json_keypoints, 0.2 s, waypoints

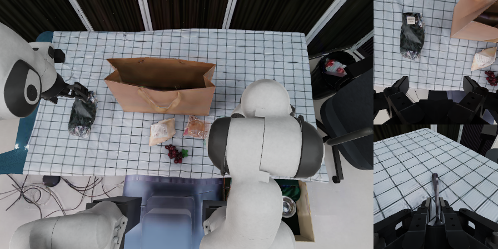R 578 -419 48, 62 -49 -61, -62 -78 1, 13. L 394 295 359, 0 0 -100, 10 -100 0, 85. Camera 153 -82 1026, 26 1 -97, 4 -100 0
{"right": {"points": [504.4, -359.2, 121.5, 588.5, -405.7, 47.7, 568.0, -431.4, 47.9]}, "left": {"points": [393.4, 294.7, 478.8, 398.8, 243.0, 358.5, 388.6, 347.5, 359.0]}}

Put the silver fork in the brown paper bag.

{"right": {"points": [507.9, -360.4, 115.5, 600.0, -396.9, 41.7, 563.5, -442.6, 42.0]}, "left": {"points": [393.6, 294.9, 478.8, 399.0, 243.1, 358.6, 388.8, 347.6, 359.0]}}
